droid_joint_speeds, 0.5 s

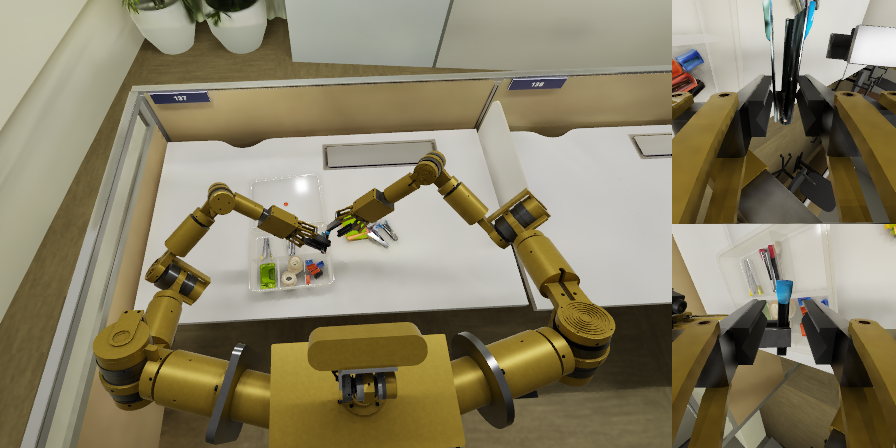R joints -28 73 47 -66 75 81 58, 458 21 188, -2 64 -77, -18 -76 -63, 32. L joints 31 71 -46 -73 -88 78 -55, 421 64 158, -18 -75 -63, 11 -65 75, 21. Camera -86 43 1266, 46 -2 -89, -5 -100 -1

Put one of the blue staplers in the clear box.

[0.05, -0.03, 0.01, -0.03, 0.03, 0.06, 0.03, 0.58, -0.01, -0.01, -0.01, -0.01, -0.01, 0.01, -0.02, 1.00]
